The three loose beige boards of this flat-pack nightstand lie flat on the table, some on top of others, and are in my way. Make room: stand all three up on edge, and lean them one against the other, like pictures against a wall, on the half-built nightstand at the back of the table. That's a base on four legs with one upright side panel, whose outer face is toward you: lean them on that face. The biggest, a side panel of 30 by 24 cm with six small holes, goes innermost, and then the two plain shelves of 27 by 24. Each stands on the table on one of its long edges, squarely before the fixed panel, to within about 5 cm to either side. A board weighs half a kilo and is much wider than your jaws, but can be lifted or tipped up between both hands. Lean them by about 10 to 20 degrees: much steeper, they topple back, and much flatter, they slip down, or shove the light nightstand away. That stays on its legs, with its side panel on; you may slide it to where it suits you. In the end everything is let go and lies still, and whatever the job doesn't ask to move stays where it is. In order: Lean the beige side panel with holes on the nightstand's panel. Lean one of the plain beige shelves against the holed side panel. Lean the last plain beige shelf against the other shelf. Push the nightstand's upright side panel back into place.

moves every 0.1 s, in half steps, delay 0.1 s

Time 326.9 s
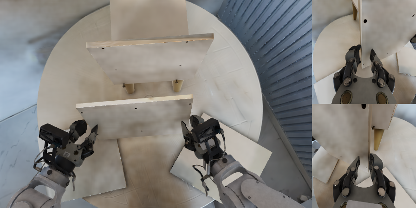C583 R523687261448537577586519548027e613633171 L452683259541536584591481463026e420637130

R507494531525492508500 L573496533527510495500
R509498531521494508500 L574498527523510494500
R493494527515494508500 L560500526513508495500
R484492525509494507500 L550500525507508495500
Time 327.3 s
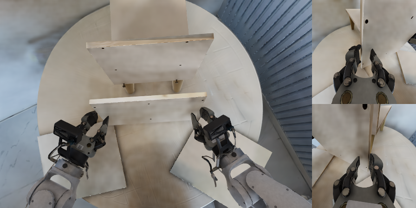C583 R529689268447525581585512551027e612633171 L459683267542524587591487460026e423641135

R478488522507494507500 L546498523507508495500
R476486518507492509500 L545498516507508495500
R473486511507492509500 L543496510504508496500
R471486507505494507500e484516498 L542496506502508496500
